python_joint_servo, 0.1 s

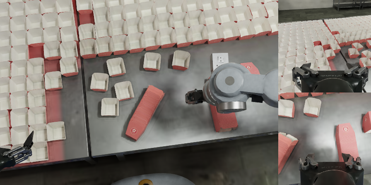R joints 7 33 -76 123 142 -10 69, 339 -201 87, 15 -2 -99, -13 -99 0, 77. L joints 128 -71 -73 -135 -29 30 31, 305 335 197, 79 -23 -56, -27 -96 2, 102. Camera 98 30 1031, 30 -4 -95, -14 -99 0
right.servo_j([0.127, 0.575, -1.324, 2.138, 2.486, -0.176, 1.205])
right.gripper.move(0.077)
left.servo_j([2.237, -1.245, -1.275, -2.359, -0.505, 0.515, 0.532])
left.gripper.move(0.102)

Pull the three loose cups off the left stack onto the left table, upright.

right.servo_j([0.107, 0.694, -1.301, 2.124, 2.530, -0.041, 1.273])
right.gripper.move(0.078)
